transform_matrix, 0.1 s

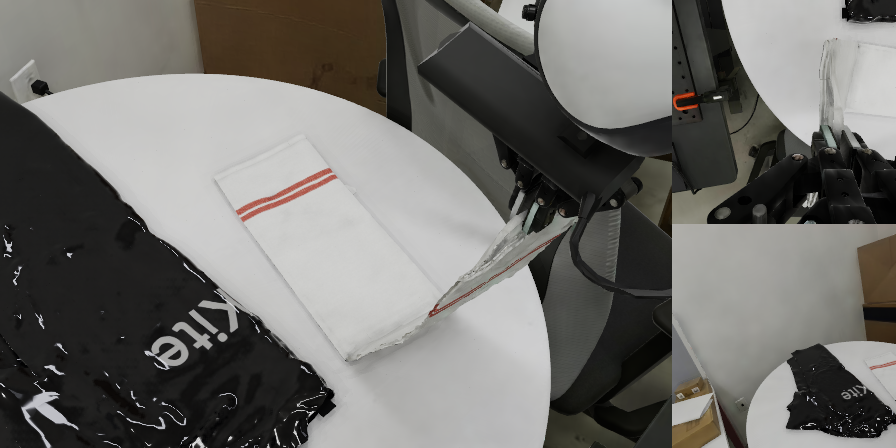R 322 -102 324, 12 0 -99, 99 -13 12, 9. Camera 139 317 788, 45 -50 -74, -74 -67 0
matrix: 0.126 0.985 0.117 0.322 0.992 -0.127 -0.003 -0.102 0.012 0.117 -0.993 0.324; gripper: 0.009

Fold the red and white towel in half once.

matrix: 0.112 0.985 0.131 0.323 0.994 -0.111 -0.018 -0.112 -0.003 0.132 -0.991 0.332; gripper: 0.000
